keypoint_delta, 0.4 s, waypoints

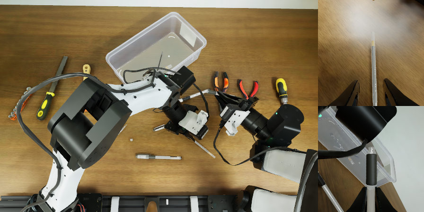R 187 605 263, -68 15 72, 40 -75 53, 10. L 122 705 169, 58 67 -47, -64 1 -77, 26. Camera 747, 1 93 36, 100 -1 0

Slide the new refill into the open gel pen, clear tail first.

R500500500504493505496508495 L501517496507497503500498497
